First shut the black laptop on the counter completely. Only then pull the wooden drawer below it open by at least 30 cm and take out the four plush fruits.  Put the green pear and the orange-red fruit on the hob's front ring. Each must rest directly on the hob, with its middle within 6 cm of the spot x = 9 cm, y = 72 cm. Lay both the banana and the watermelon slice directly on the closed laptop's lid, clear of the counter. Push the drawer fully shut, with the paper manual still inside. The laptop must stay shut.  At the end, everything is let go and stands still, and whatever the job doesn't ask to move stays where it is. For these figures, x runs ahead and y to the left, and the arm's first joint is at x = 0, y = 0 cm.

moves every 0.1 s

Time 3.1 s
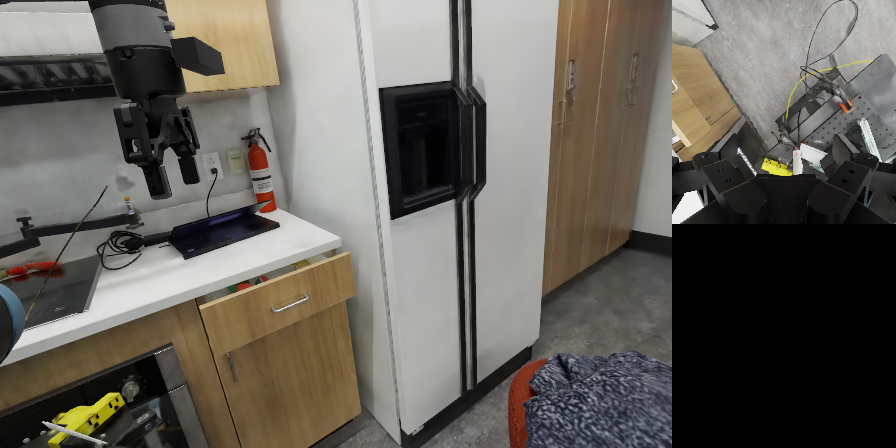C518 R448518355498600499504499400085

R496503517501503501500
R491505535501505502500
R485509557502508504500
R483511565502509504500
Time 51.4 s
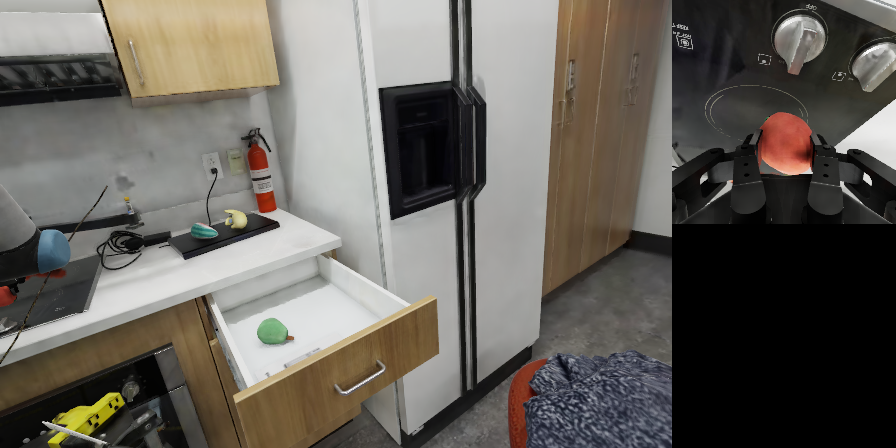C518 R283578425453577544431500428037

R481518524
R486515517
R490513511
R490514511
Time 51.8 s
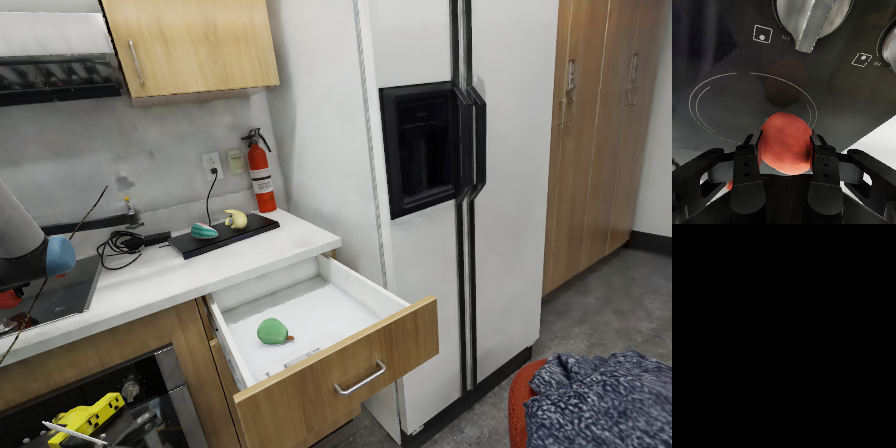C518 R278583431453577544431500428037

R491514511
R491514511
R494510506
R497505503
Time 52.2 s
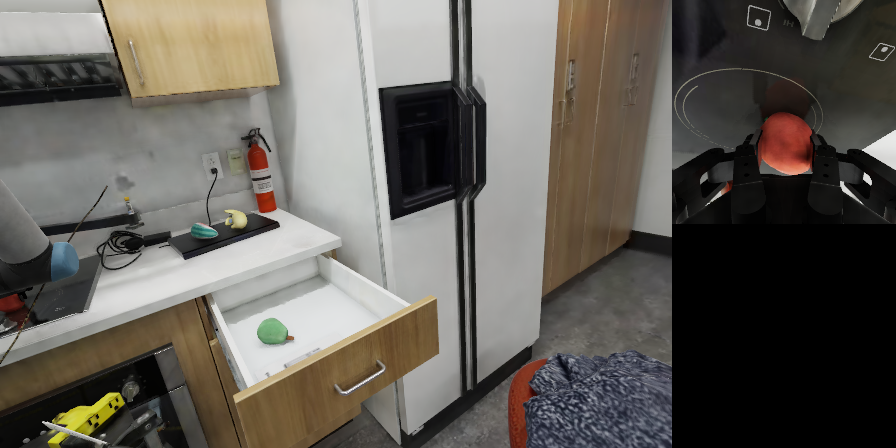C518 R275587434453577544431500428037

R500502501
R500502501
R500502501
R500502501
R500501500500499500530
R501501500500499500530
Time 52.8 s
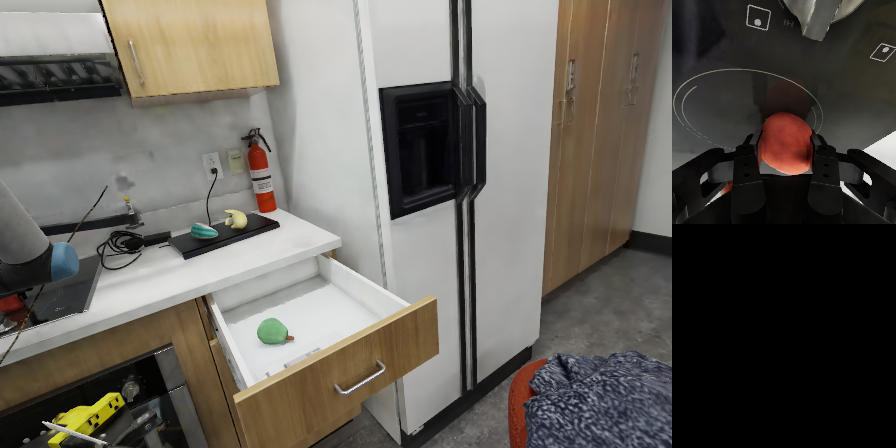C518 R275587434453577544431500427041

R501500499500500500530
R501500499500500500523
R508491492500500500512
R514482486
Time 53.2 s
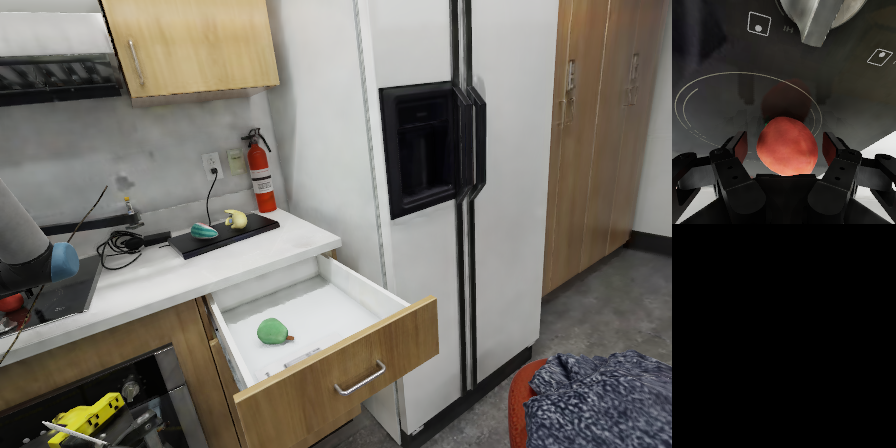C518 R276586433453577543432500427067

R519475481
R518475481
R512483488
R506491495
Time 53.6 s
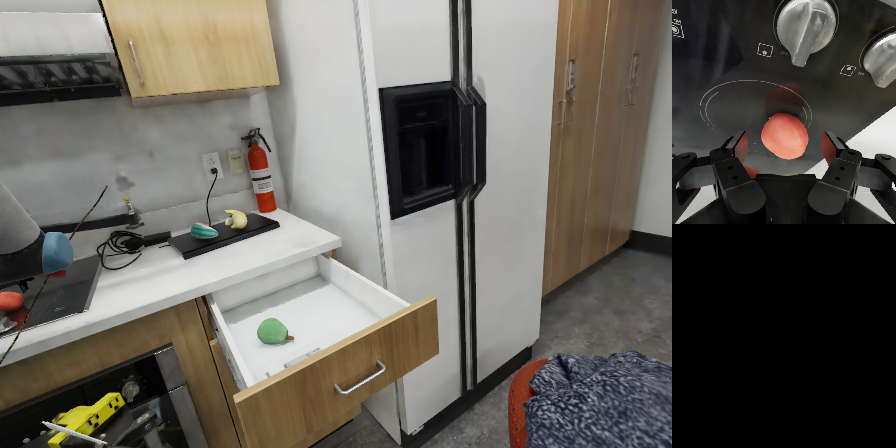C518 R282579427453577544431500427067

R501497501
R501498500
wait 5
R510492488
R520485476
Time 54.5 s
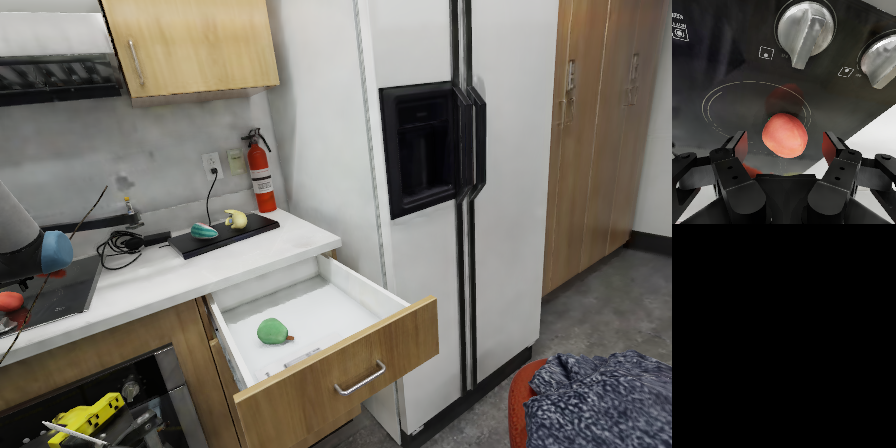C518 R284578425453577543432500427067

R534475462500499501500
R540472457
R547469455499497501500
R549470458498497500500
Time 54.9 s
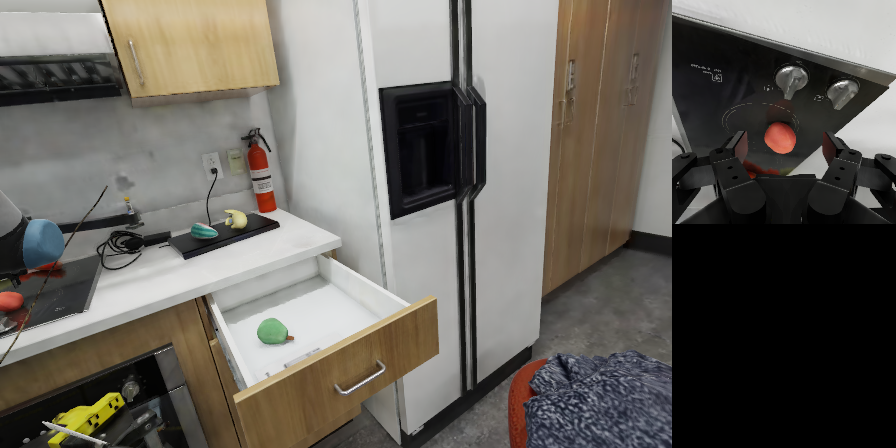C518 R299568410451577542433498426067

R553471463497495500500
R555472464497495500500
R560476472497494501500
R563479477497494501500
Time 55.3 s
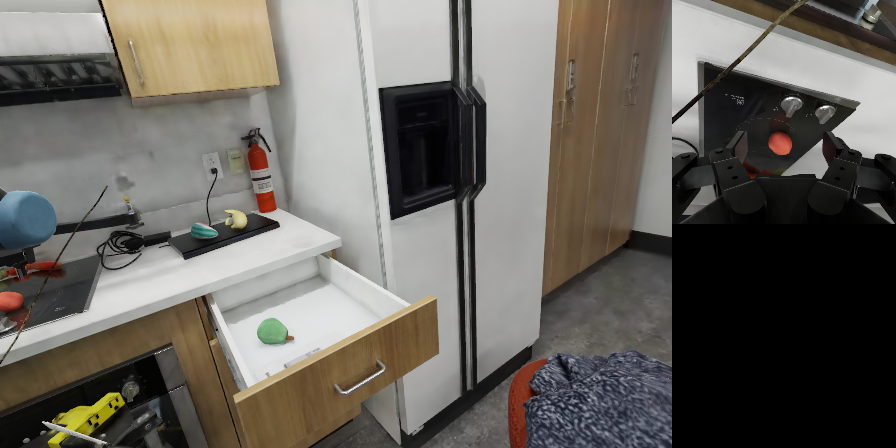C518 R320558398448578535438495421067

R568486490497494501500
R569491497497493501500
R570498508497494501500
R569501514497494501500
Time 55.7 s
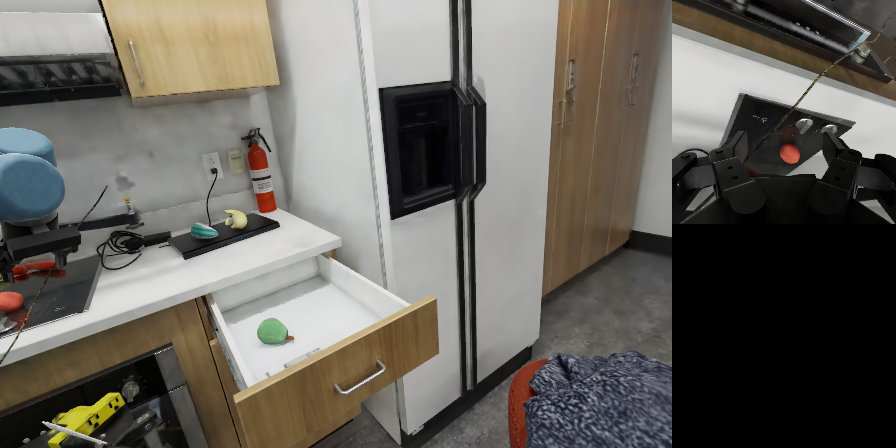C518 R345555397445579527445491417067

R568505521498494500500
R567508525498494500500
R566510527497494501500
R566511528496494501500
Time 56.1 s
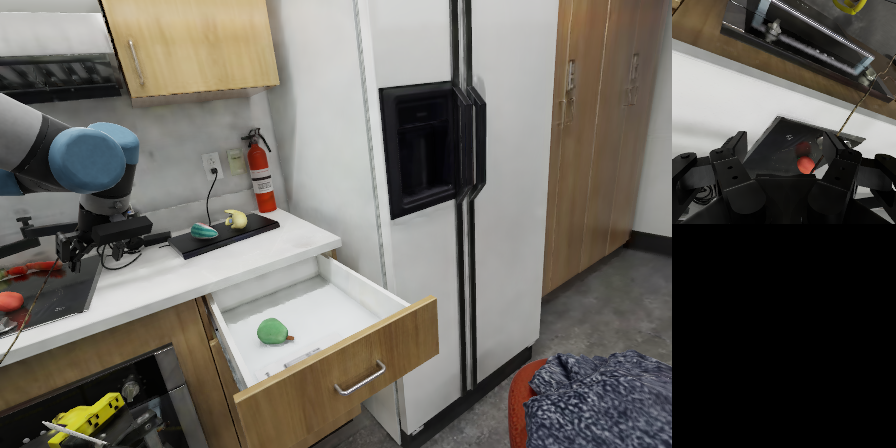C518 R369558406442579521452487413067

R566512528497494501500
R566513528497494500500
R565515528497494501518
R564516529497494501518
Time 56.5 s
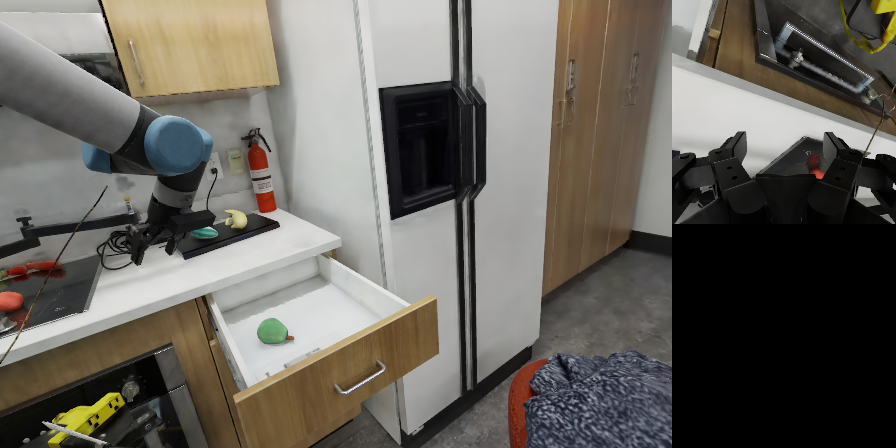C518 R393562417440579513459484410074

R563519530497495501516
R563520531497495500505
R560524532496494500500
R559527533496494501500
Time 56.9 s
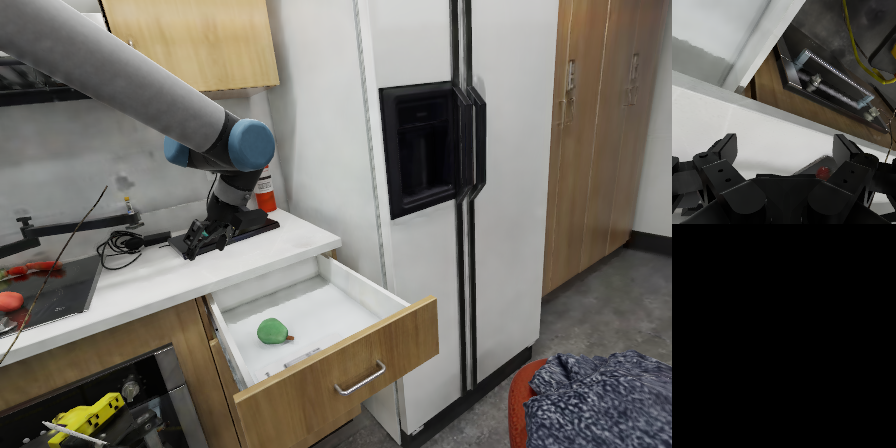C518 R416569429439579506465480408085

R554536529496494501500
R552543526497494501500
R543554515496493501500
R538561508496493501500
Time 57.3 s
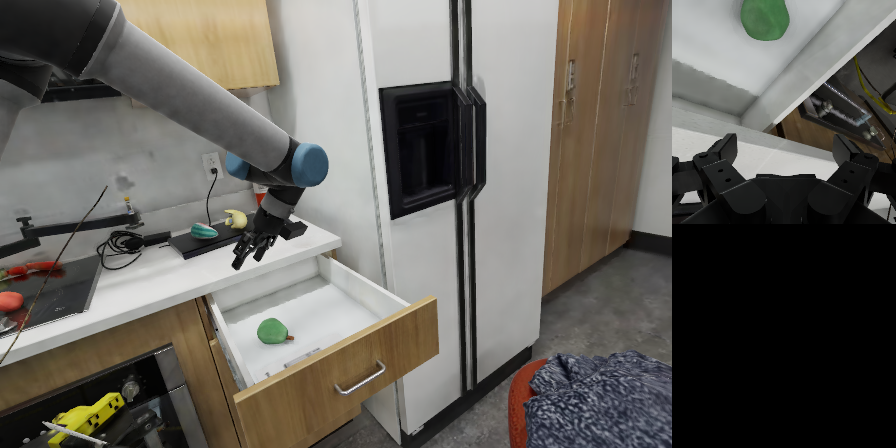C518 R433585437438579498473476407085

R527568496496493501500
R521570491497494501500
R513563487497495501500
R510554488497496500500
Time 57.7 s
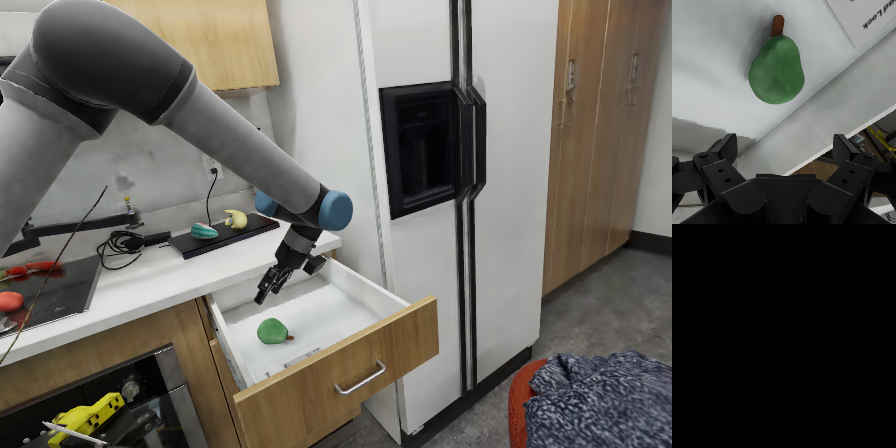C518 R440608434438578490480472406085

R505531492498497500500
R503514497
R501502500
R500503500
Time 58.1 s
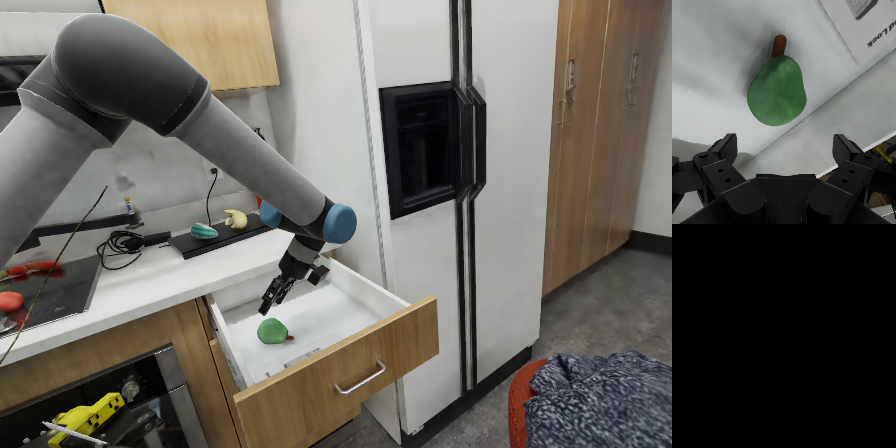C518 R441613433438578489482472406085

R500503499
R500503499
R500502499
hold
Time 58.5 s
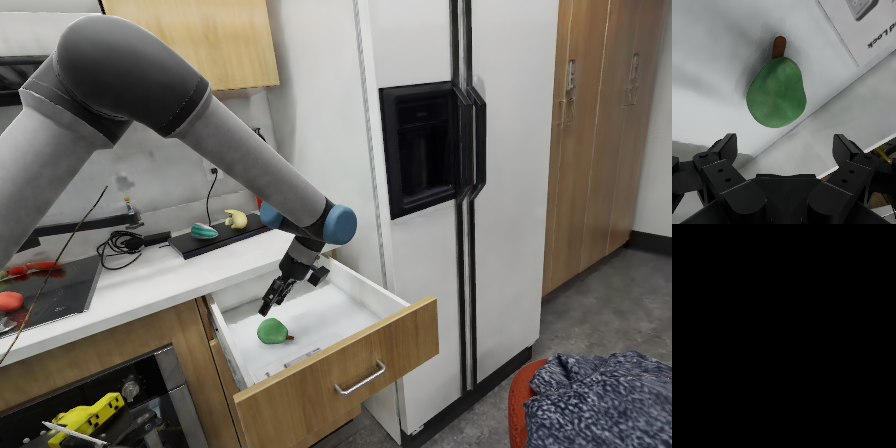C518 R441613433438578488482471406085

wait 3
R499513501
R498526502
R498532499
R498528495
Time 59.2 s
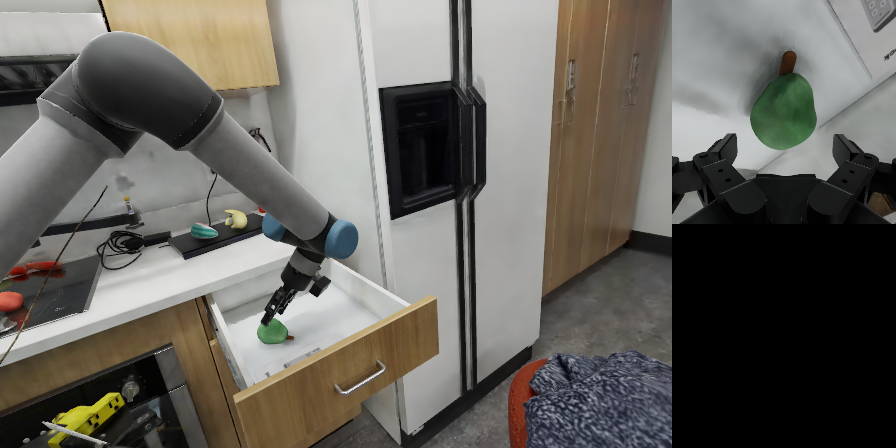C518 R441622433438578488482471406085

R498523494
R497521494
R498513496500500500460
R498507497500500500460
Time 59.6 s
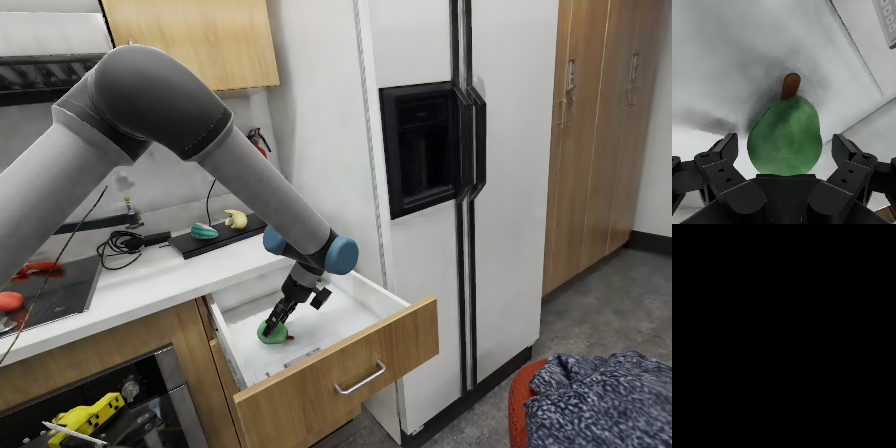C518 R441628431439578488482471406076

R499502498500500500460
R499502498500500501460
R499500498500500501460
R499499499500500500460
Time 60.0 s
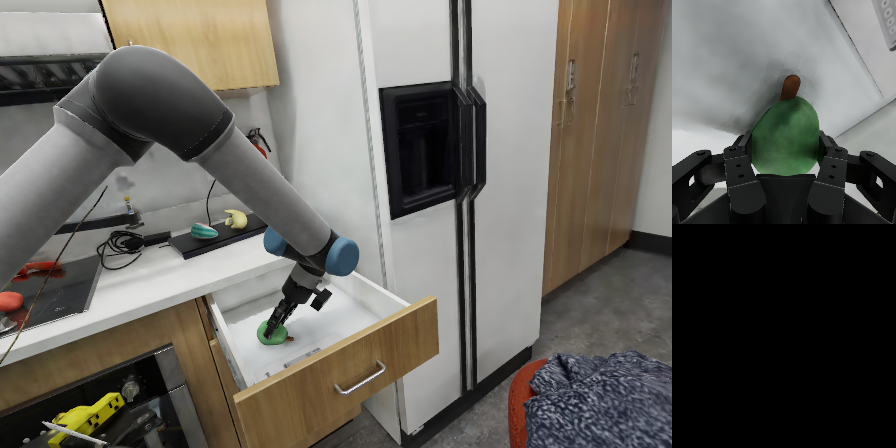C518 R441629431438578488482471406052

R499488502500500500460
R500478504500500500460
R500466505
R501462504
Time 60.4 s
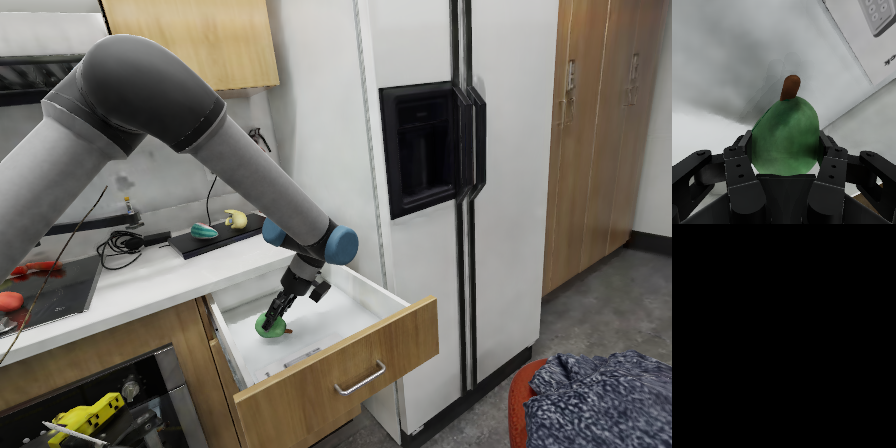C518 R441621431438577488482471406052

R500454503
R500449503
R500455502
R499465502
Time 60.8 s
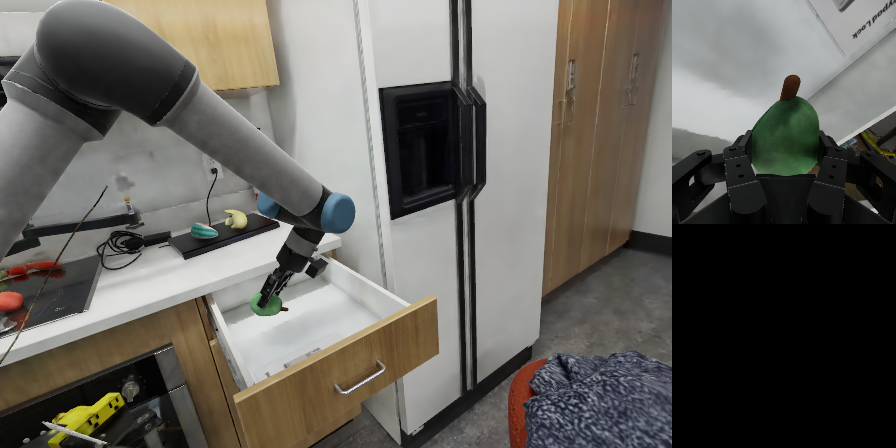C518 R441606432438577488482471406052

R499481502
R499490502
R500496502
R499496502
R499496502
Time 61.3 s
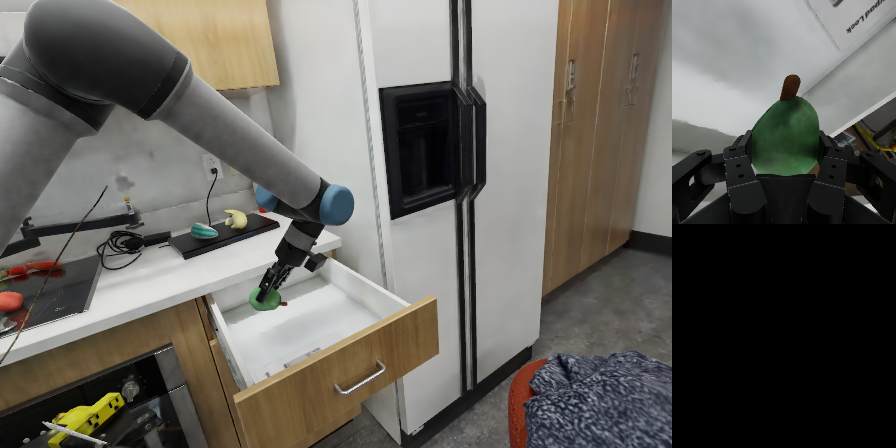C518 R441603432438578488482471406052

R499496502
R500498501
hold
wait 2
R495482499500504500490
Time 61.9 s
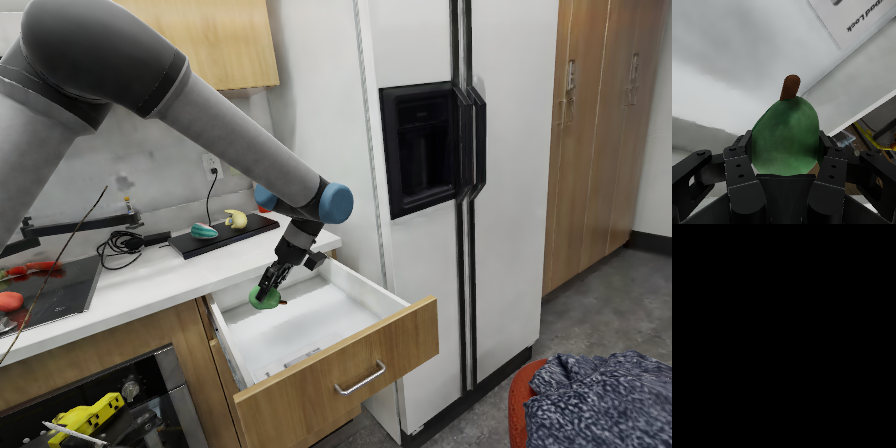C518 R441602432438578489481471406052

R490464498500507500490
R478445494499512501490
R471439491499514501490
R459441487499516502490
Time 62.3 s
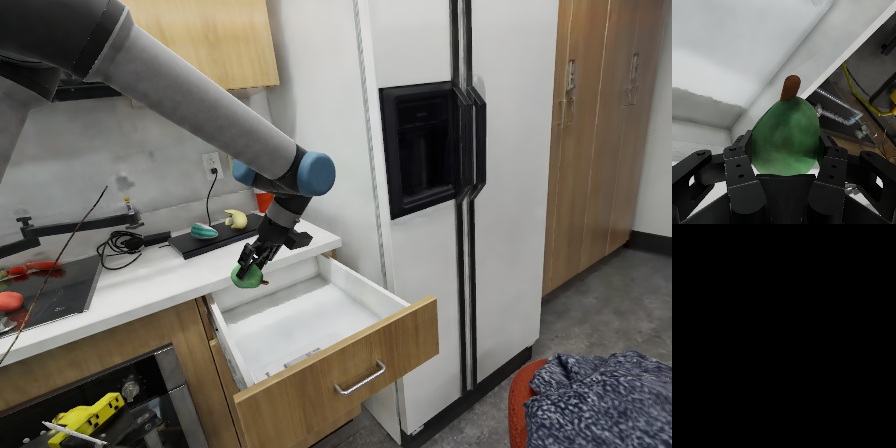C518 R432583430436577497468470410052

R452447486499515501490
R442459483499515501490
R438465481499514501490
R435473478499514502490
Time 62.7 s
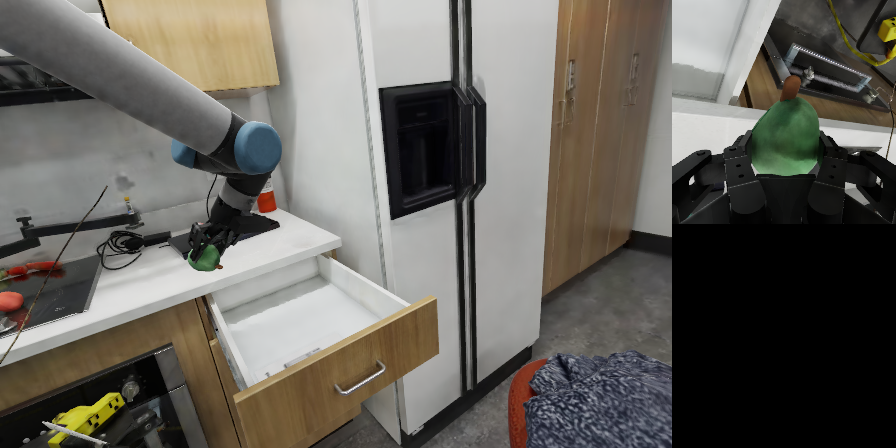C518 R412567424436576509452469418052

R434475477499514502490
R433478476499514501490
R433479476499514501490
R432481476499514501490
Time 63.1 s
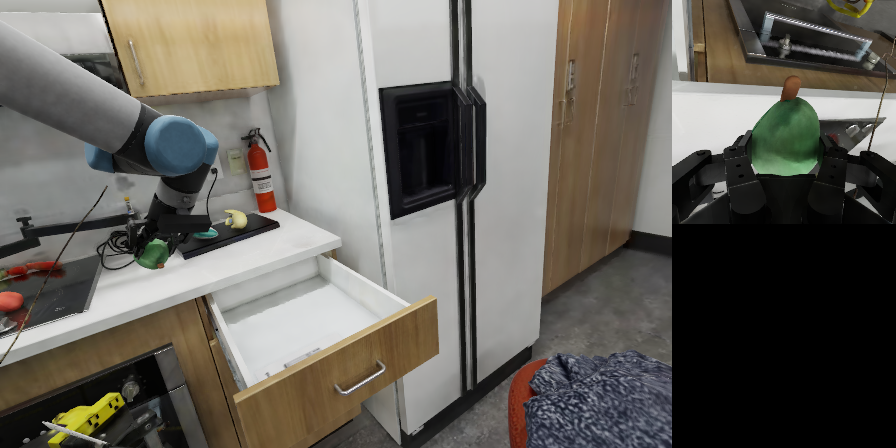C518 R387559415437575519439467428052

R432482475499514501490
R432483475499514501490
R432484474499514501490
R430486477499515502490
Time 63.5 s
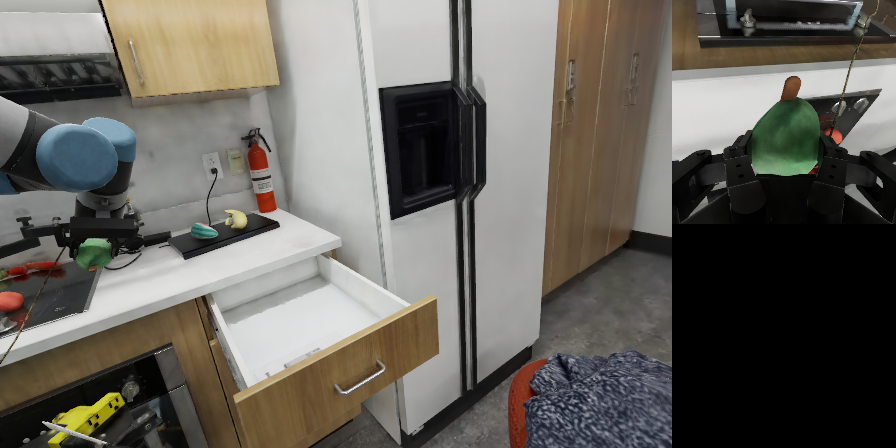C518 R363552406441575530427466440052

R430488479499515502490
R428494488498516502490
R427499495498516501490
R428509510498517501490
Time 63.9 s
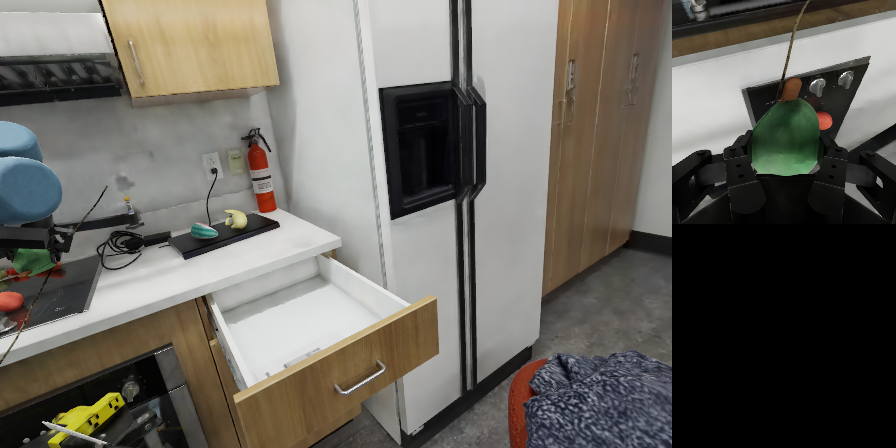C518 R336549402447574540417464457052

R432517519498517502490
R441527534498516502490
R448532541499515501490
R456534545499512501490
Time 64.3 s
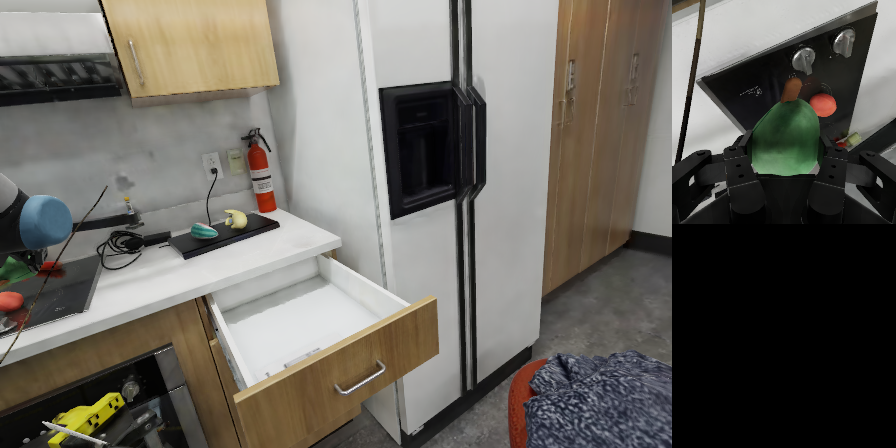C518 R315558414454574549411462474052

R459534542499510501490
R466532537499507501490
R470531533499505500490
R475530530499503500490
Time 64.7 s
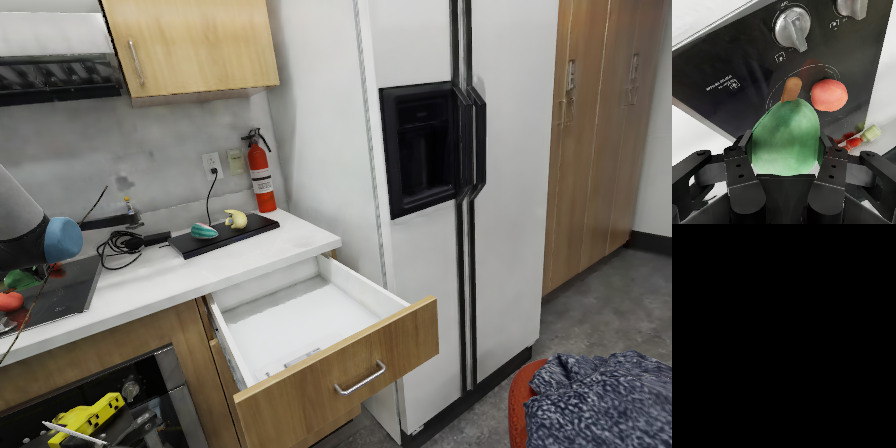C518 R302568428458574553410461482052

R476530530
R479531529
R480530527
R485525520
